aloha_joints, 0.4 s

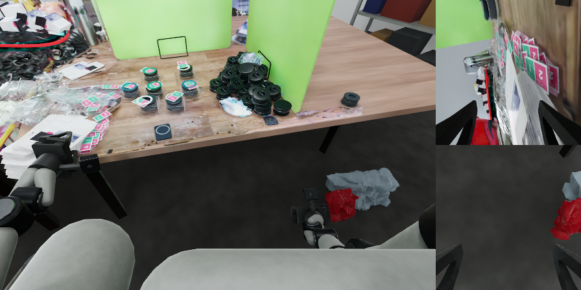R joints 2 -1 25 -41 -25 -13 -7, 490 -292 -314, 75 -11 -65, 0 -98 18, 90. L joints 36 50 41 -117 -43 -12 -11, 488 478 61, 97 9 -24, -25 11 -96, 59. Torso joints 464. Base. Camera 63 59 491, 70 1 -72, 0 -100 0
[0.625, 0.870, 0.714, -2.037, -0.748, -0.206, -0.198, 0.66, 0.028, -0.022, 0.428, -0.724, -0.439, -0.221, -0.119, 0.99, 0.464, 0.000, 0.000, 0.000]

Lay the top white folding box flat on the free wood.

[0.585, 0.877, 0.669, -2.018, -0.762, -0.189, -0.198, 0.67, 0.028, -0.022, 0.428, -0.724, -0.439, -0.221, -0.119, 0.99, 0.464, 0.000, 0.000, 0.000]
